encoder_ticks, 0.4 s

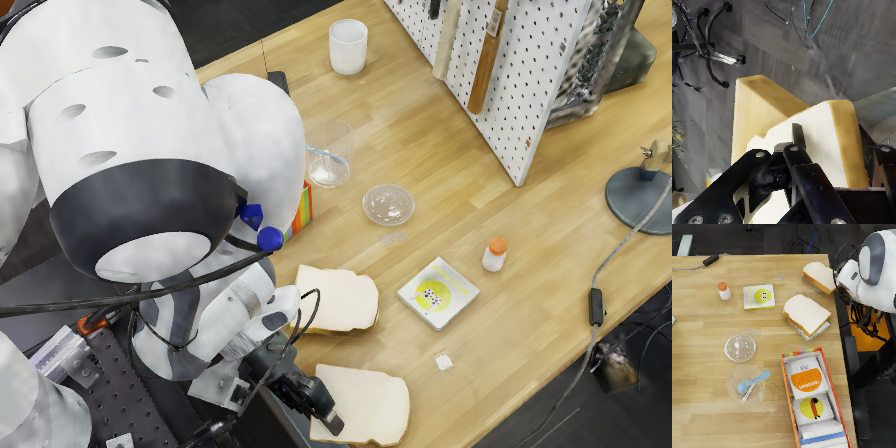R joints -37 37 23 -152 -122 117 88, 330 -184 10, 20 -72 -66, -16 64 -75, 37. Camera 147 -454 944, 35 47 -81, 81 -59 0
1629,2468,2312,320,660,3384,3045,37

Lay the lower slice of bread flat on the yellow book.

1627,2457,2316,316,671,3392,3032,0
